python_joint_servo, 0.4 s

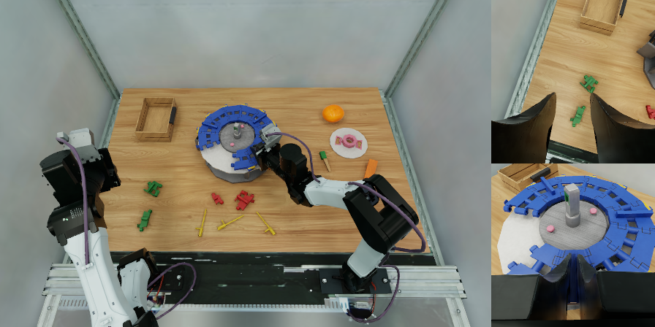R joints 36 96 43 45 -3 0, 380 -6 139, 76 63 -16, 64 -77 0, 7. L joints 26 42 60 -47 10 6, 223 386 272, 84 24 -49, 27 -96 -1, 43. Camera -142 -3 941, 50 2 -86, 2 -100 -2
right.servo_j([0.636, 1.679, 0.756, 0.789, -0.046, -0.008])
right.gripper.move(0.007)
left.servo_j([0.452, 0.729, 1.041, -0.818, 0.169, 0.097])
left.gripper.move(0.043)

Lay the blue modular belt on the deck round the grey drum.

right.servo_j([0.639, 1.713, 0.741, 0.829, -0.037, -0.006])
right.gripper.move(0.000)
left.gripper.move(0.044)
